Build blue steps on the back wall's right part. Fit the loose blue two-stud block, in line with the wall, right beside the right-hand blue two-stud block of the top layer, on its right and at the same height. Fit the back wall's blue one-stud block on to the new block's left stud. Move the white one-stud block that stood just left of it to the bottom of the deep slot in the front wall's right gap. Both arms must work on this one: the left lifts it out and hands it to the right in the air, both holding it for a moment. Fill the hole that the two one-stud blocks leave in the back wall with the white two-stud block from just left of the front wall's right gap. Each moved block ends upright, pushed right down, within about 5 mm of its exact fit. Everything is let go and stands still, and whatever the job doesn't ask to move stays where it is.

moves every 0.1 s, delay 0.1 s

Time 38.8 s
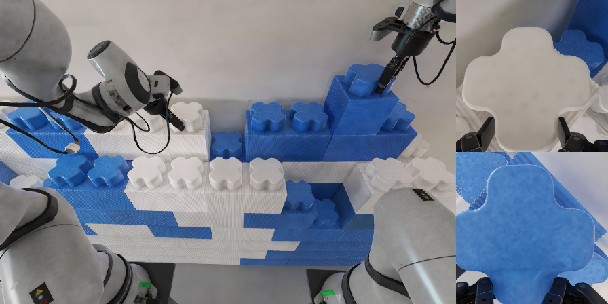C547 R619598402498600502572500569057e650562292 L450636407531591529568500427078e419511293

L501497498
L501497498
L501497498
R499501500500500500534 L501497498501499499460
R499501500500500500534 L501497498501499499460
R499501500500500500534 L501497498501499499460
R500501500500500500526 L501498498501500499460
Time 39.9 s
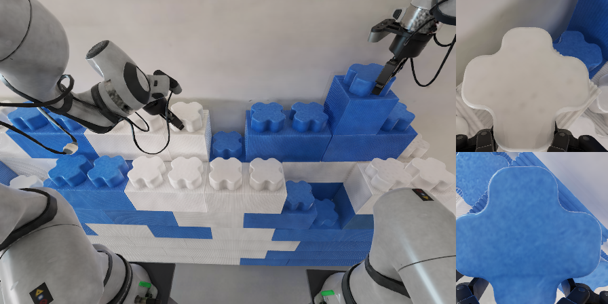C547 R618599402497600502572501569090e650564292 L450635407532590529568500427056e418511293

R504496500
R503496500
R503496500
R503497499
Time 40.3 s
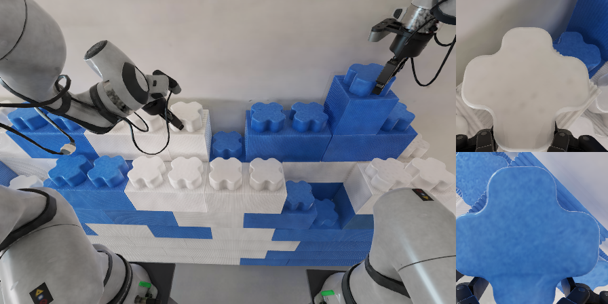C547 R618599402497600502572501569090e650563292 L450635407533590529568499427057e417511292

R502483499 L500493502
R502469499 L501485502
R500451499 L501471502
R498438499 L500458501
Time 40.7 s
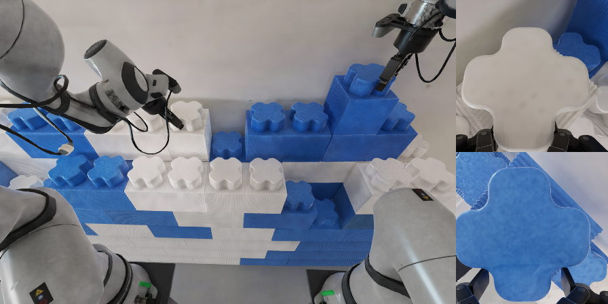C547 R620593402498600504573499568090e649561292 L450633407532590530568501426057e415511290

R485444490498498500500 L500450500
R474455482497498500500 L499445499
R475474483497497500500 L498458499
R470489478497499500500 L506472488498503501490
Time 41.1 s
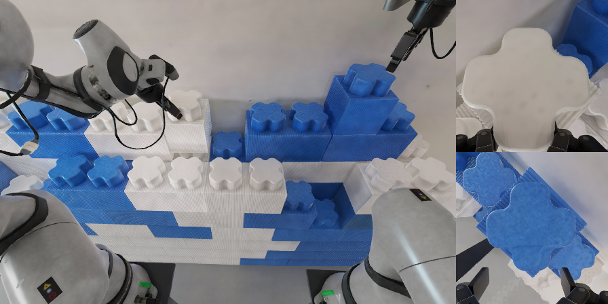C547 R616577399499600504572498569090e646556293 L451618407534588532567501426057e410511282

R466499473497500501500 L513486477497507502490
R464503470497500502500 L516494472496508503490
R461505465 L520498465496510503490
R460505462 L521500460497512503490
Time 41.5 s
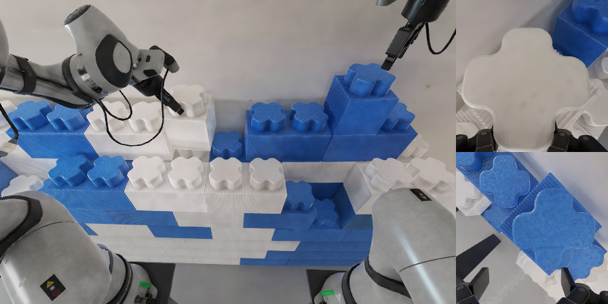C547 R607576393500600502572498570090e645553292 L456614401537589528561500421057e406512276

R462506463 L520500461498513502490
R460507464 L518500463498515502490
R458508464500500503500 L517500466499518502490
R461508469500500504500 L514500473499517502490
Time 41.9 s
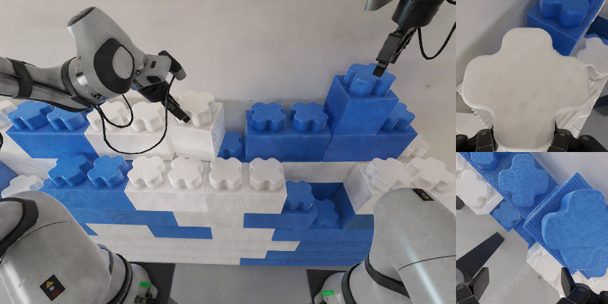C547 R598575384502600502572497569090e646552289 L463614391540589522549500413057e403513271

R457510471501500505500 L513500476499519502490
R454511472501500506500 L513501479499520502490
R460511476500500506500 L509501483498517502490
R457512477500500506500 L510500484498519502490
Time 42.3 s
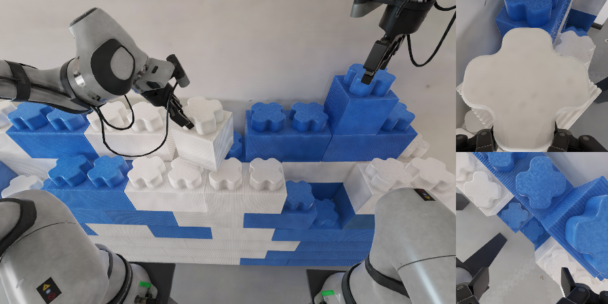C547 R587576378502600503572496569090e646552287 L468615384543589515532501405057e400514270

R454512477501500507500 L511499483498521502490
R460511481501500507500 L509498487499517502490
R457512481501500507500 L511496489499518502490
R453513481500501508500 L512496489499520502490
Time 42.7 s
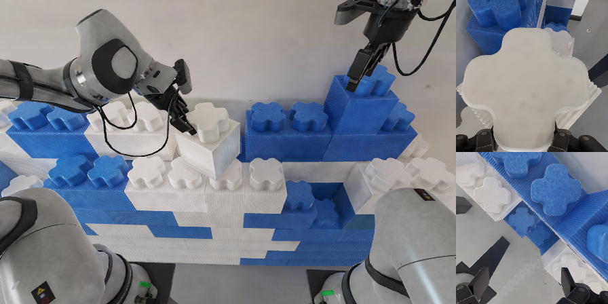C547 R578578374502600505572495569090e646552286 L471615379545589508515501401057e398514272

R460511483500500507500 L509496492498517502490
R456511482500500507500 L511496493498518502490
R452511481500500507500 L513496494498520502490
R458510484499500507500 L511497497498516502490
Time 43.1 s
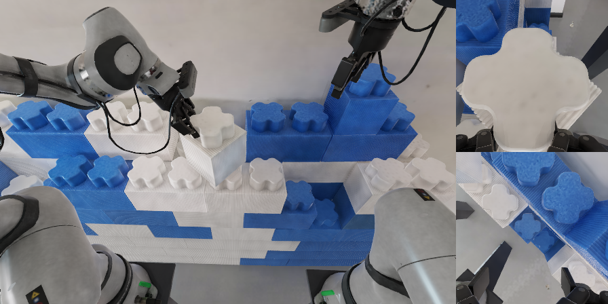C547 R568581371500600508573495569090e646552287 L476615375546589499495502400057e396515274

R456511483499500507500 L513499499498518503490
R453511482499500507500 L515501500498520503490
R460509483498500507500 L512502503498516504490
R457510482499500507500 L515504506497517504490
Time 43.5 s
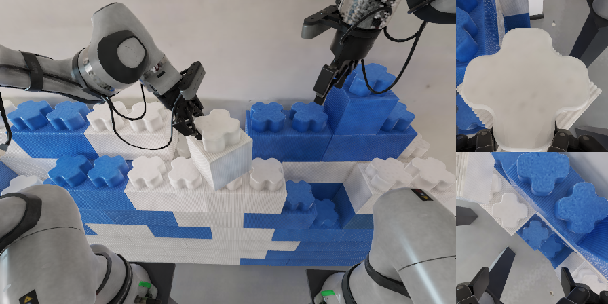C547 R557583368497599510573495569090e645552290 L480613371546588492477503403057e396515277

R454510481499500507500e496496506 L518505508497519504490
R461509483498500506500e496496504 L515505509497516504490
R458510481498500505500 L518506512497517505490
R455510481498501504500 L521506512498519505490
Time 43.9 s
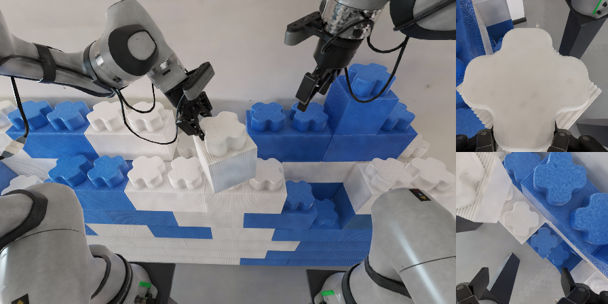C547 R547585365494599511572497569090e644552292 L485613370545588484460503408057e399513282

R462508484498501504500 L518505512498516505490
R459509484499501503500 L520506513498517505490
R456510483499501503500 L522506512498519505490
R463509486498501503500 L518505512497516504490
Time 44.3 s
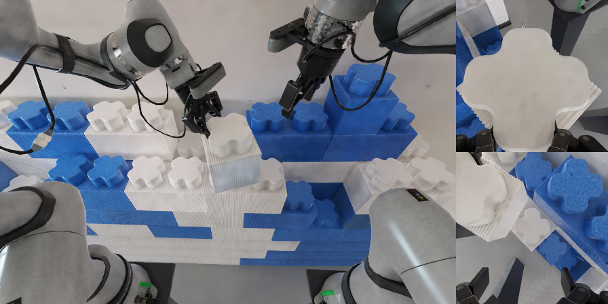C547 R537587361491599513572497569090e643550295 L490613370541588477444504417057e406512288

R462509485498501502500 L519505512498516505490
R463509486498502502500 L518506512498516505490
R464509486498502503500 L518505511498516504490
R472508488497502502500 L514506511498512504490
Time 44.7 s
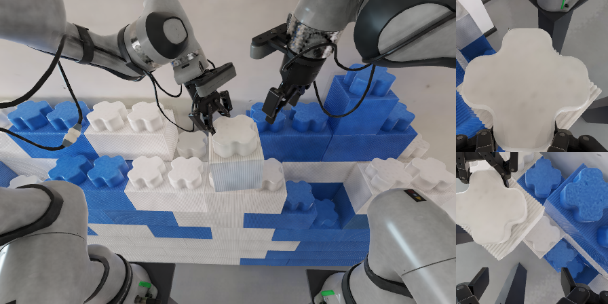C547 R527589359489598515572497569090e640548298 L495613370536588470431504428057e414511292

R476508490497501502500 L509506511498507505490
R478507491497501502500 L505506510498503505490
R479507491497502502500 L504505508497501504490
R480507491496502502500 L503504507497501503490
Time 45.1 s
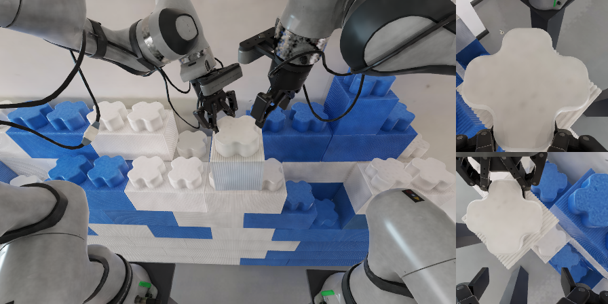C547 R522590357489598516572497569090e638545299 L497613372534589469428503431057e419511294

R481507492496502502500 L503504507497501503490
R482507492496501502500 L502505507498501504490
R482507493496501502500 L502507506499500504490
R483507492496501502500 L501508504499500503490
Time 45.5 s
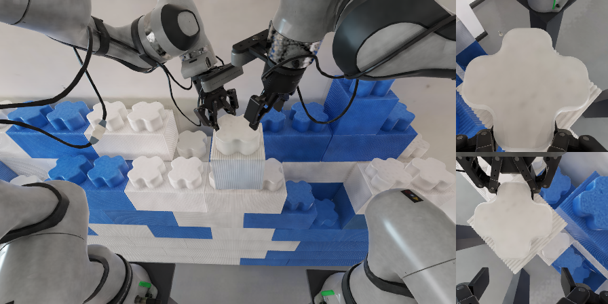C547 R519590356489598517572496569090e636544301 L497612373533589467427502432057e422511295

R485507493496502502500 L500507502
R487507494496502502500 L500504499
R490506495496502502500
R491506495496502502500 L499498498
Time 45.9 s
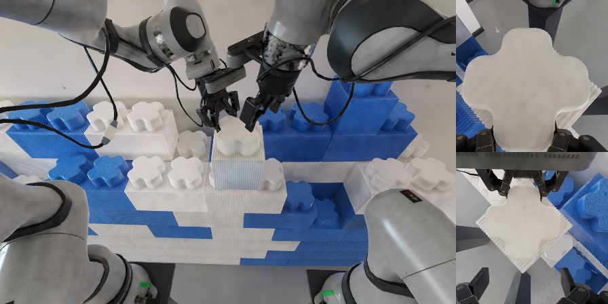C547 R517591355488598517572497569090e635543301 L498615374530589466427499432057e425511296

R492505495496501502500 L499497498
R492505495496501502500 L499497498
R494505496497501501500 L499497498
R496503498 L499497498
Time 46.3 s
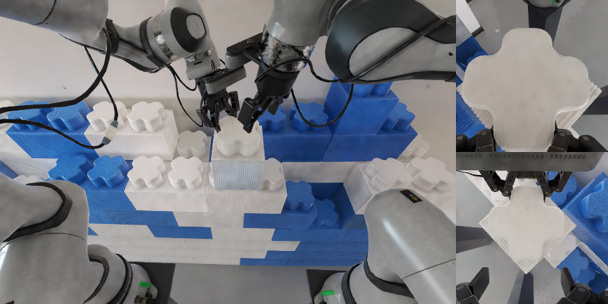C547 R516592355487598515573499569090e635543301 L498615374530589466427499432057e426511296

R498501499 L499497498
L499497498
L499497498
L499497497
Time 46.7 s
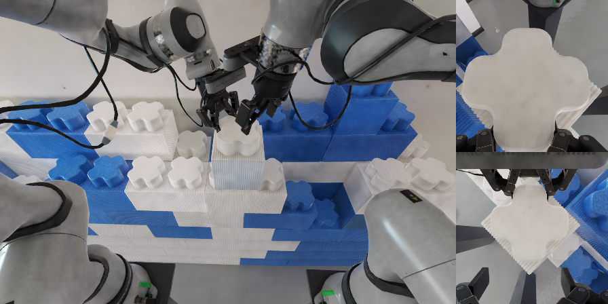C547 R515593354487598514573500568090e634542301 L498615374530589467427499432057e425511296

R501498501 L499498497
R501498501 L499500497
R501498501 L499501497
R501498501 L499503497
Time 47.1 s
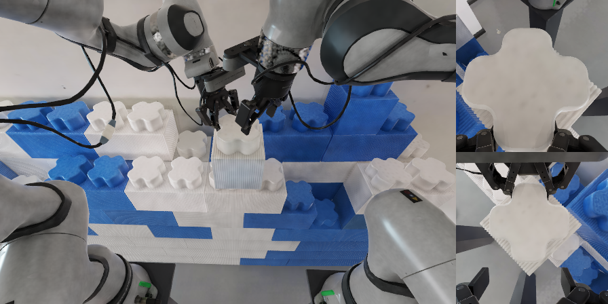C547 R515593354487598514573500568090e634542301 L497614374532589467427500432057e424511296

L500503498
hold
hold
hold
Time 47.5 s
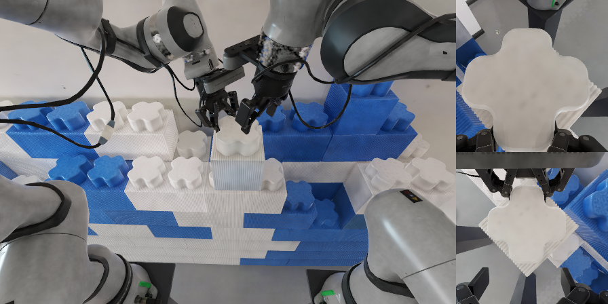C547 R515592354487598514573500568090e634542301 L497614373531589466427500432057e424511296

hold
hold
hold
hold
hold
L500500502
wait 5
R499515501499500499500
R497530503499501499500
R495537504
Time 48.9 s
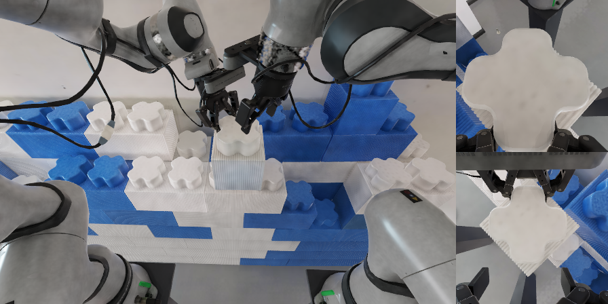C547 R515594354488598513573500568090e634542301 L498614373531589466427500432057e424511296

R492541506
R492539508
R492534509503501499500
R493525508504502499500
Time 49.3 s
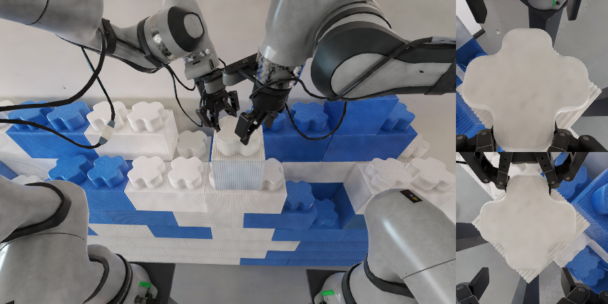C547 R515604354487599510573503568090e634543302 L498614373531589466427500432057e424511296

R493521508504502499500
R492519508504502499500
R492519509504501500500
R493518508504501500500
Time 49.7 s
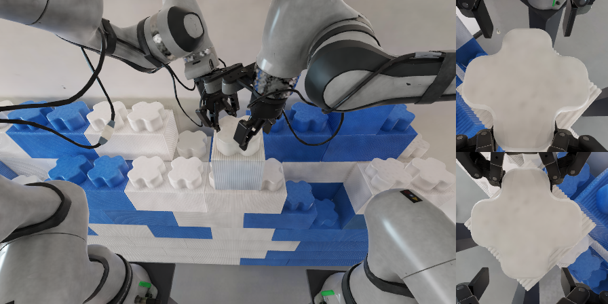C547 R514608355488599510574502568090e634543303 L497614373531589466427500432057e424511296

R493517508504501500500
R493516507504501499500
R493516507504501499500
R492515506504501499500
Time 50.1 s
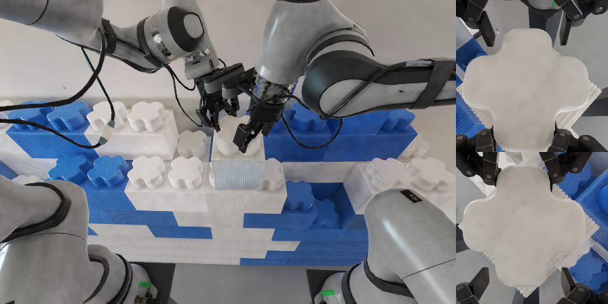C547 R514611356488599510574502568090e634543303 L497614373531589466427500432057e424511296

R492512506504501500500
R493510506504501500500
R493508506503501500500
R494507506503501500500
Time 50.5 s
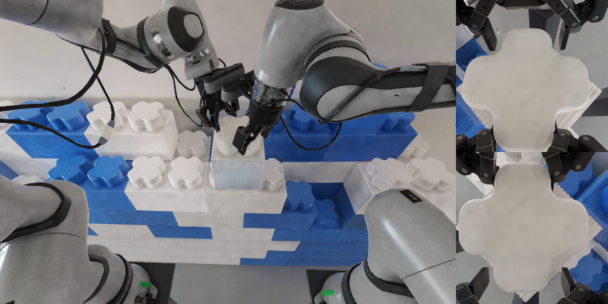C547 R514613356488599510574502568090e633542304 L497614373531589467427500432057e424511296

R494507505503501500500
R493506505504501500500
R494506504503501499500
R496504502
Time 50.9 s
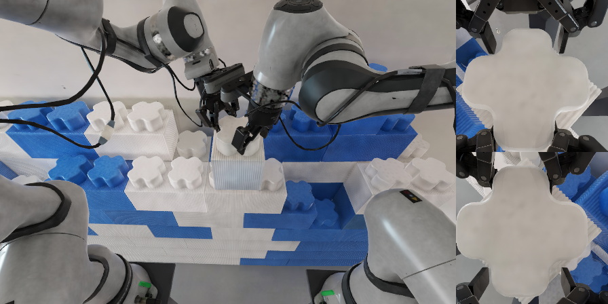C547 R513614357487598513574501567090e633542304 L497614373531589467427500432057e424511296

R498502501
hold
R501499502
R501498502
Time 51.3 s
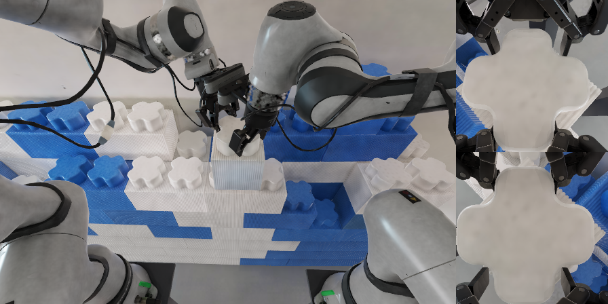C547 R512615357489598514574499567090e632541305 L497614373531589467427500432057e424511296

R501498502
R501498502
R501498501
R501499501
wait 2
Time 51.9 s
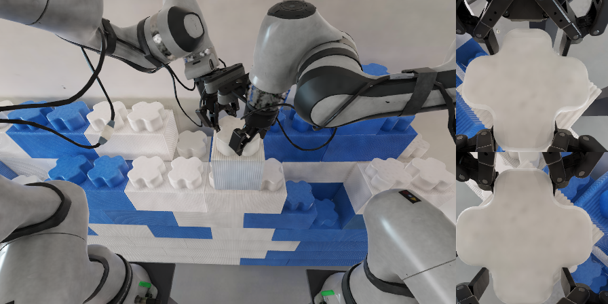C547 R512615357488598514574499567090e632541305 L497614373531589467427500432057e424511296

hold
R501500500500500500460
R501500500500500500460
R501500500500500500460
R501500500500499500460
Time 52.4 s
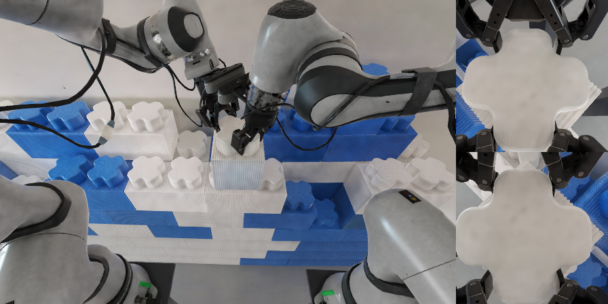C547 R512615357488598514575499567057e632541305 L497614373531589467427500432057e424511296

R501500499500499500460
R501500499500499500460
R501500499500499500460
R501500499500499500460
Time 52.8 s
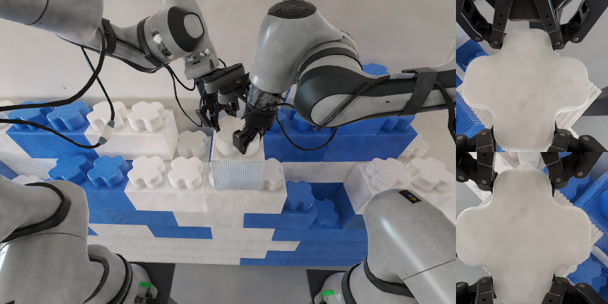C547 R512615357488598514575499567057e632541305 L497614373531589467427500432057e424511296

hold
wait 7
L500500500500500500534
L500500500500500500534
L500500500500500500534
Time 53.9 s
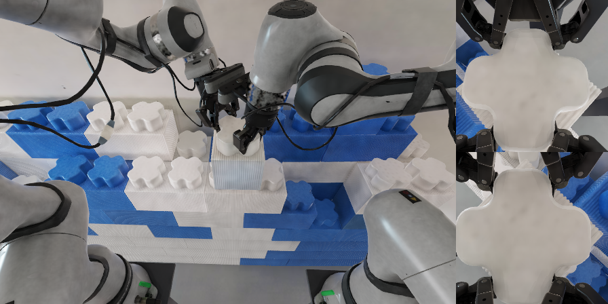C547 R512615357489598514574499567057e632541305 L497614373531589467427500431071e424511296

L500500500500501500525
L500501500500501500513
R498498500
R498498500
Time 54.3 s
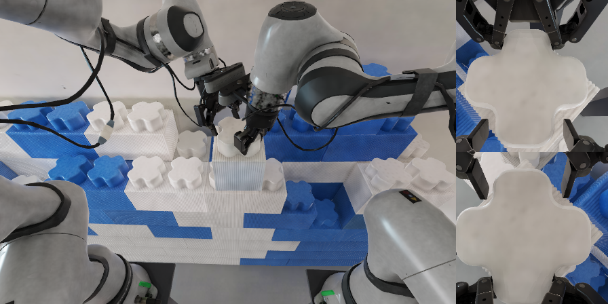C547 R512615357488598514573499568057e632541304 L498614373531589467427500431090e424511295

R498498500
R499498500
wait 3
L495488505
L490474510
L488468512
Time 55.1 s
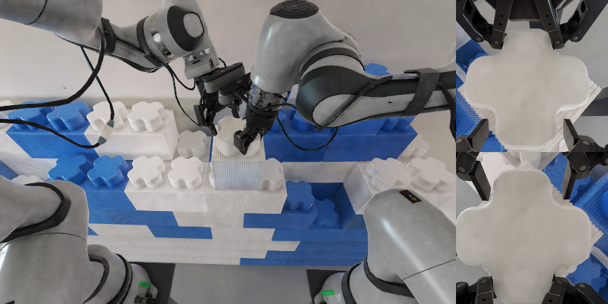C547 R512615357488598514573500568057e632542304 L497613374531589466427500432090e424511295

L485460516500499500500
L484456516
L486462513
R514500498500508500490 L487470509500493502500
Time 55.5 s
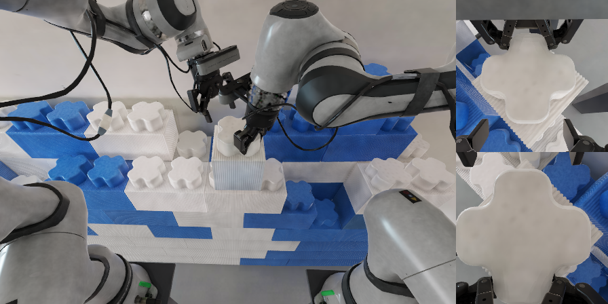C547 R512615357488598514574500567057e633542304 L493602378532589467426501432090e422511295

R529500495500516500490 L489479506500488504500
R528500495500514500490 L493487502499489504500
R535501491500517501490 L494494497499485504500
R539502488500519502490 L495501494500480505500
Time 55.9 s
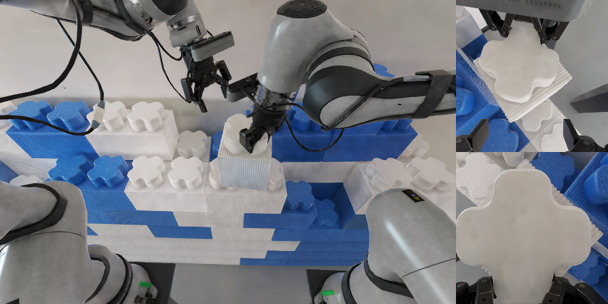C547 R520614357492598516583498556057e636542298 L490597380531590469433498426090e419511294

R530503487500515502490 L497503494500483504500
R533503486500517502490 L498505492501481503500
R536503485499519502490 L497507491501479503500
R528503487499515502490 L497506493501482502500
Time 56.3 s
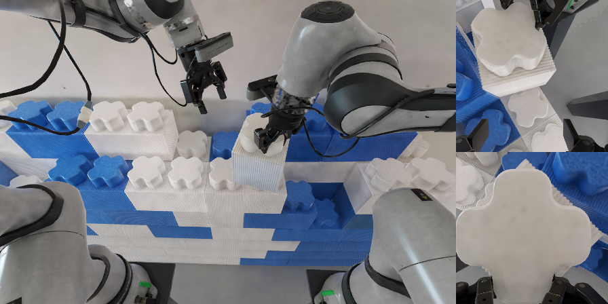C547 R531614355495598519592498538057e641545288 L488599379531592474447494415090e415511291

R531503487499516502490 L497506492501481502500
R535503486499519502490 L495507492502478503500
R526503487498515502490 L497505494502482502500
R530503488498516502490 L497506493502481502500
